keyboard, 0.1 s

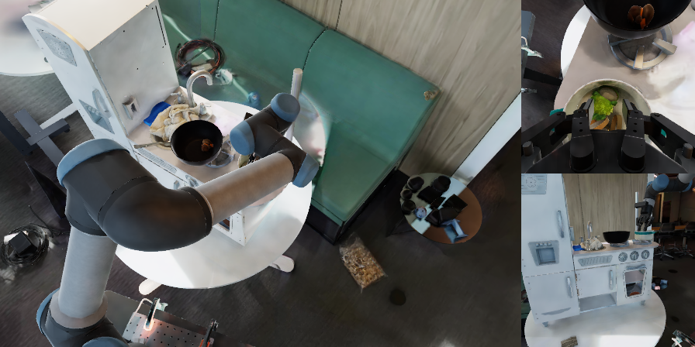R -25 993 658, -32 95 6, 21 1 98, 39. Camera 1535, 0 85 52, 100 0 0

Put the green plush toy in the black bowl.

> x1
